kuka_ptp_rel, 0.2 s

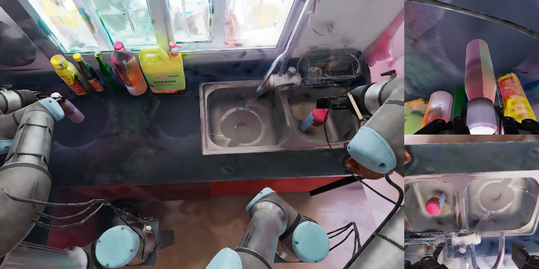R joints 45 -126 111 -94 -70 -41, 373 -360 412, 46 2 -89, 1 100 3, 87. L joints 120 -78 107 -145 -120 45, 542 610 230, 58 -24 -78, 38 92 0, 38. Camera 38 22 987, 40 1 -92, -2 -100 -2

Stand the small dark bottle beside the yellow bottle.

R: GRIP(87.4)
L: PTP_REL {A1 0.55, A2 5.17, A3 -6.53, A4 -0.44, A5 1.32, A6 -3.09}
L: GRIP(0.0)
